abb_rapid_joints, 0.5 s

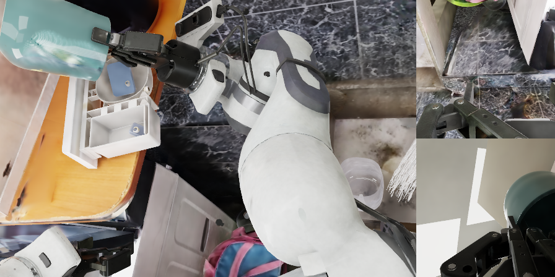R joints 12 20 14 -107 137 67 122, 514 207 843, -16 54 83, 20 84 -51, 5. L joints 2 -89 10 -167 9 105 3, 241 274 589, 46 1 -89, 1 100 2, 88. Camera 165 -197 1218, 39 41 -83, 17 -91 -37
T_ROB_R: MoveAbsJ [11.9,20.2,13.9,-106.7,137.2,67.5,122.3], vmax, fine, tool0;
T_ROB_R: g_MoveTo 5.2;
T_ROB_L: MoveAbsJ [1.5,-89.3,9.9,-166.7,9.2,105.2,3.4], vmax, fine, tool0;
T_ROB_L: g_MoveTo 87.8;

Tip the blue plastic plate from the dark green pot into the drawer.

T_ROB_R: MoveAbsJ [10.9,18.3,13.7,-105.5,137.6,69.2,125.2], vmax, fine, tool0;
T_ROB_R: g_MoveTo 0.2;
T_ROB_L: g_MoveTo 88.4;
